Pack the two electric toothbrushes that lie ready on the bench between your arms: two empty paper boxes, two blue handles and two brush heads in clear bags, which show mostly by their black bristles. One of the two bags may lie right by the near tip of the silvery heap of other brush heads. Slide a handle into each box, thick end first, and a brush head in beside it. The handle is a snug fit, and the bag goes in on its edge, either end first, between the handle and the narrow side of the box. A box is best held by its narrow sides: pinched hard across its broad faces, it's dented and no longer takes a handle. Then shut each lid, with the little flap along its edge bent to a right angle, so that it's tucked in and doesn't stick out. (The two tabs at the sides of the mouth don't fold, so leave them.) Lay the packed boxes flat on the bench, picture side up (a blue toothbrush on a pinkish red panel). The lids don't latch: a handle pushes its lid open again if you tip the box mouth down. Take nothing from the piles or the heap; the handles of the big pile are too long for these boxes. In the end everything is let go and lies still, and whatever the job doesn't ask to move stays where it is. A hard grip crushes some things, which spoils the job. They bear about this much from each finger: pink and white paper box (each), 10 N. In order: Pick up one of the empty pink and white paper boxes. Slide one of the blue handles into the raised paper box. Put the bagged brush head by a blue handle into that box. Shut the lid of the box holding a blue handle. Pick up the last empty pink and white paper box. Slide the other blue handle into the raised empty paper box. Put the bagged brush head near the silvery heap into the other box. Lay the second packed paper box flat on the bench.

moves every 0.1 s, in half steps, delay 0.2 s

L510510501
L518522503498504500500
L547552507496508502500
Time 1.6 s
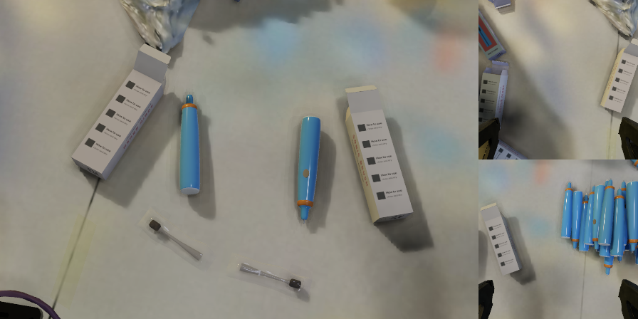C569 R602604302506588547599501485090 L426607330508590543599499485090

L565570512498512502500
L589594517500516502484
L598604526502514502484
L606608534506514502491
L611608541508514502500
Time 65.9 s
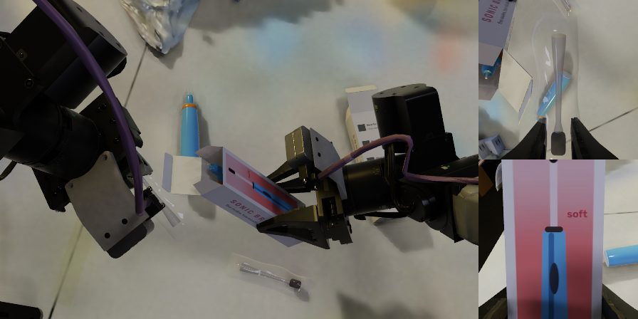C569 R517649292407536489499527596049 L484631296545588511425544452017

R494502498 L501420520562500500490
R496502496 L513450511548494499490
R496502496 L517468509534492494490
R496504496 L515476511521488491490
R496504498 L505478516515486489490
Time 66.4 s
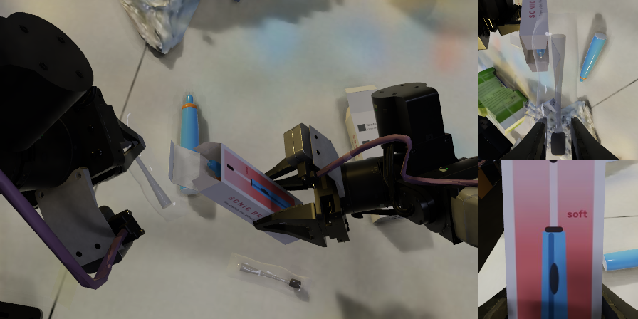C569 R517648292407535490499527596049 L485616295548580536420557480017

R498504498 L503472516513488487490
L503472514509492487490
L501472514509494487490
L503472512509494487490
L503472512509494487490
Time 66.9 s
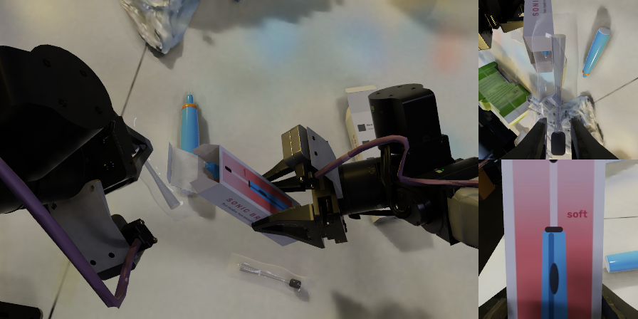C569 R516649292407534489498527596049 L486616295546579541420557480017

L501474510507496490490
L500480506504498492490
L500488504
L502494502
L502496500
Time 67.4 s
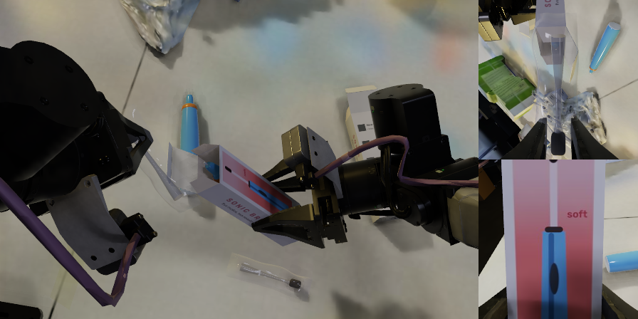C569 R516649292407534489498527596049 L487614297549575545423561481017

L500496500
hold
L496494508504496500490
L493490514508494502490
L489484525514490503490
L486482531518486503490
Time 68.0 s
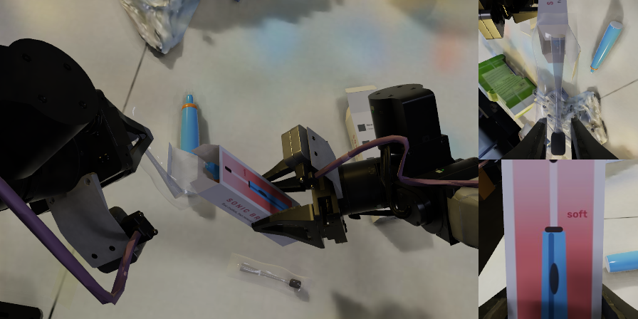C569 R516649292407534489498527596049 L486613297549575545424561481017

L486480533520486503490
L486480531518488503490
L489484523514492501490
L495492520518488503490
L501498516522486505490
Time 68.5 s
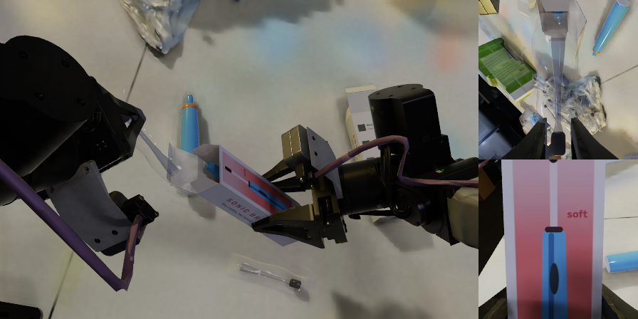C569 R516649292407534489498527596049 L485612301544572554424562480017

L503504516522484507490
L505514512518484507490
L503518512516482507490
L503516510510486505490
L498514508506490504490
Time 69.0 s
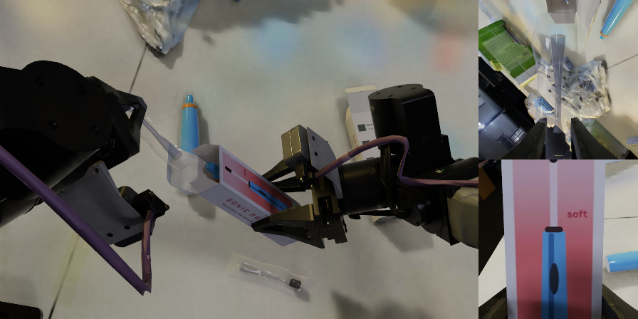C569 R516649292407534489498527596049 L485610303540565565424563483017

L496510508504492504490
L498510506504494504490
L498512504502496504490
L498514502
L500512500
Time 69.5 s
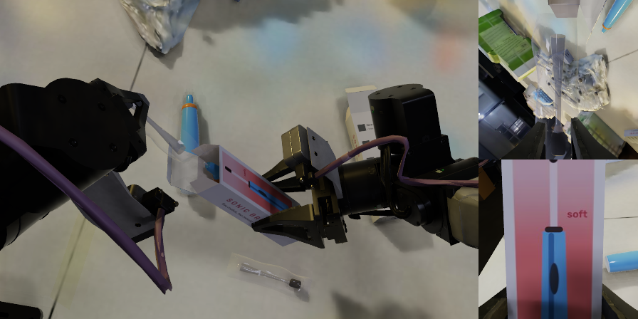C569 R516649292407534489498527596049 L485611304537563569425564481017

L500508500
hold
hold
hold
hold
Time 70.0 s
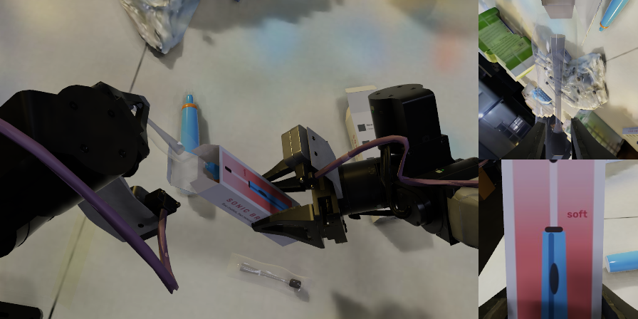C569 R516649292407534489498527596049 L485612305535563569424562481017

L504504496
L508508494
L512510493
L512512493
L510510495
L510508495
L510508495
L510508495
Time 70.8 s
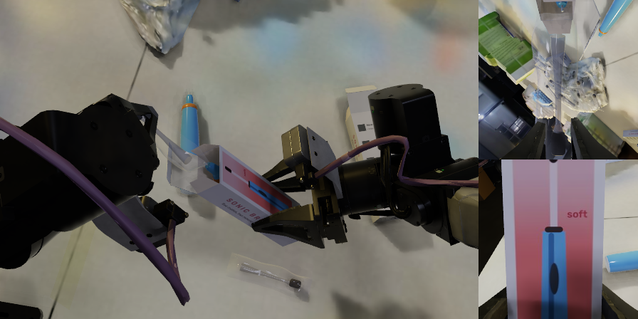C569 R516649292407534489498527596049 L487614303535563569424562481017

L510508493
L510508493502496500490
L508508494
L508508494
L506508494504496502490
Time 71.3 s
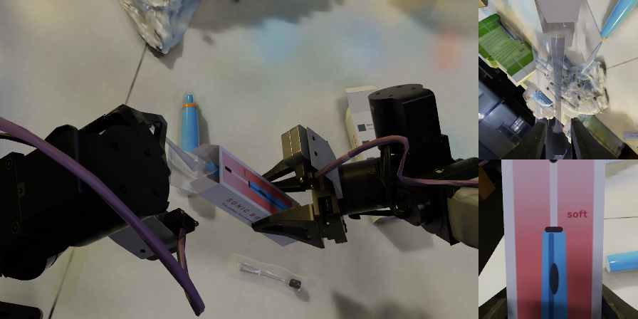C569 R516649292407534489498527596049 L490616301535563569424562482017

L506506496504496500490
L508510496504494502490
L506510498504494502490
L508508496504494502490
L506506498504494500490
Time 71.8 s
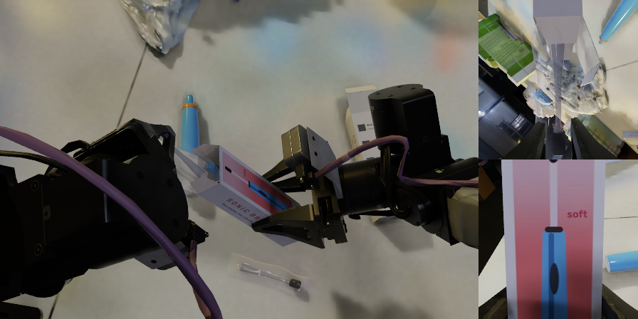C569 R516649292407534489498527596049 L491618300534562571424562482017

L506508498504494500490
L506508498504494500490
L506510498504496500490
L508510498504496500490
L506508498504496502490
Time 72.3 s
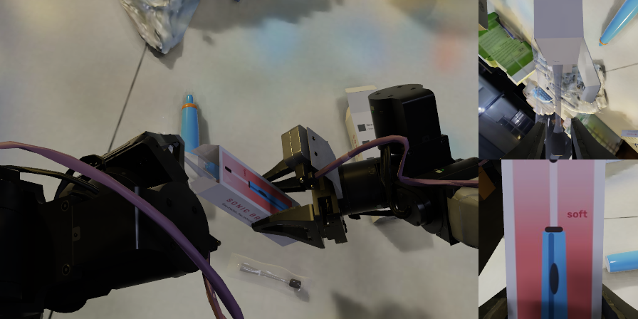C569 R516649292407534489498527596049 L493620298532561573424562481017

L508508498504494502490
L508510498506494502490
L506506498506494500490
L506506500506494500490
L506508500504494500490
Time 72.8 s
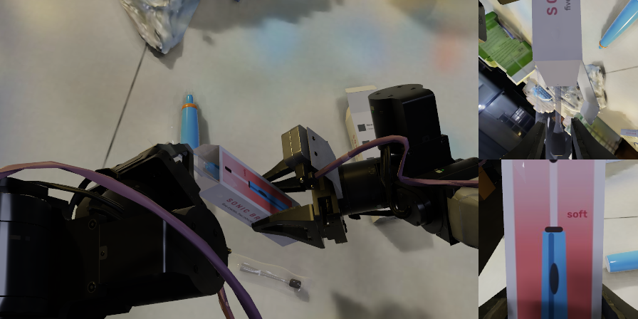C569 R516649292407534489498527596049 L496622297530560574424562482017

L506508500504496502490
L506510498504496502490
L506510498506496502490
L506510498504494502490
L506510500504494504490
